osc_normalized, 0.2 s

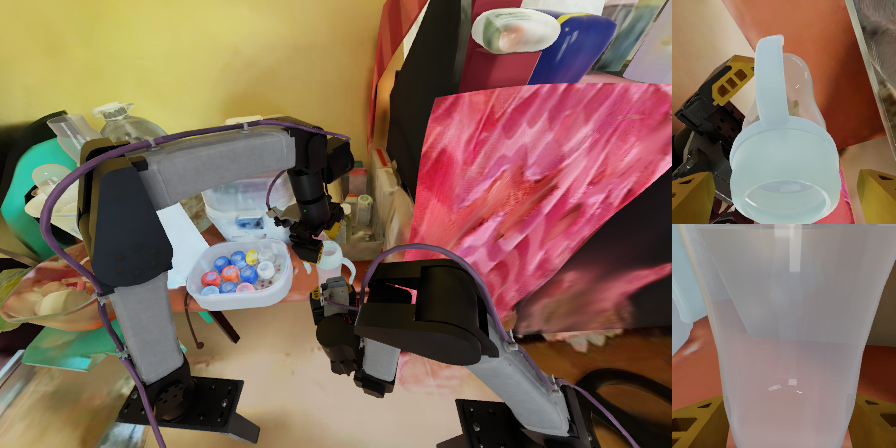R 249 48 26, 96 25 -11, 25 -97 1, 54. L 267 61 163, -6 -13 -99, 93 -35 -1, 70. Camera -80 -5 558, 73 8 -68, 8 -100 -3

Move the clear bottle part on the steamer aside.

[0.000, 0.000, 0.000, 0.000, 0.000, 0.000, 0.02, 0.003, -0.001, 0.004, 0.000, -0.006, 0.000, -0.51]
